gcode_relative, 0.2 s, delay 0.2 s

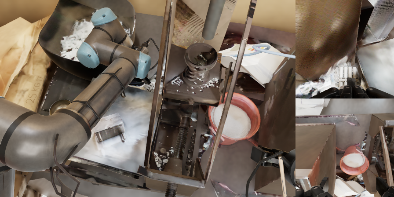R 373 -298 345, 49 -1 -87, 0 100 -2, 88. L 687 71 24, -17 -49 -85, -94 34 0, 0. Camera 136 -42 968, 45 9 -89, 19 -98 0

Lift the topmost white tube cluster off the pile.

T2 G91 G1 X-0.1 Y-1.1 Z-5.6 A0.0 B0.0 C0.0 S0.1
